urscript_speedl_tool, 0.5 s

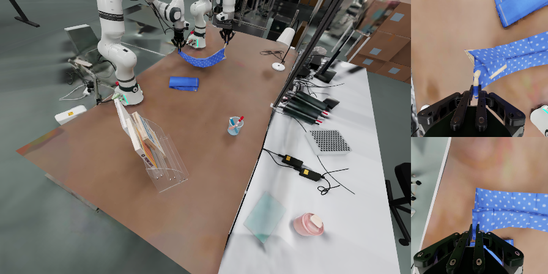R -167 703 1432, 0 100 -3, 100 -1 -9, 12. L 235 612 1443, 11 99 -3, -89 11 43, 12. Camera 869, 7 81 58, 100 -9 0

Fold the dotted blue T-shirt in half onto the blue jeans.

speedl(in_tool([-0.134, -0.013, -0.008, 0.00, 0.00, -0.05]), a=5) # right
rq_move(255) # right
speedl(in_tool([0.121, 0.002, -0.072, 0.07, -0.04, -0.06]), a=5) # left
rq_move(255) # left
